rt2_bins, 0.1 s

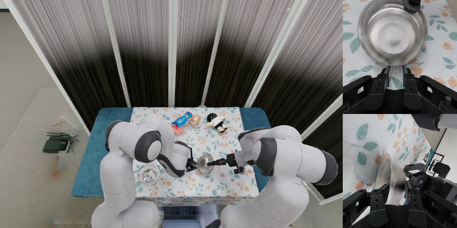R 352 -150 100, -5 87 -48, -39 43 81, 24. L 363 -57 36, 3 -66 -75, -100 -5 0, 21. Camera -102 68 1150, 62 4 -78, 7 -100 1

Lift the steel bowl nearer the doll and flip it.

0 128 135 134 131 141 121 219 128 128 128 128 128 128 191
